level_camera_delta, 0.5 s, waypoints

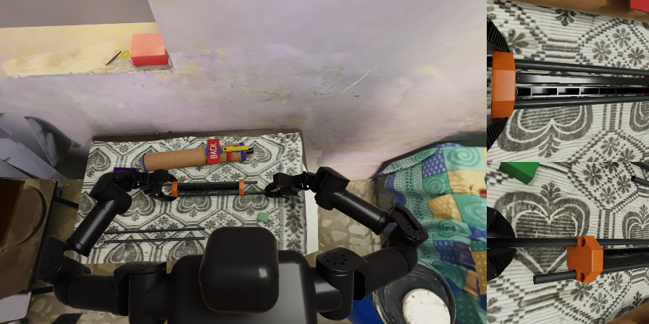R 103 1119 279, -63 78 -2, -4 0 100, 12. L -307 1116 289, 52 85 2, 4 0 -100, 68. Camera 1153, -1 94 35, 100 1 0

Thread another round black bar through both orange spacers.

R500501500500500500488 L507499501500500500483
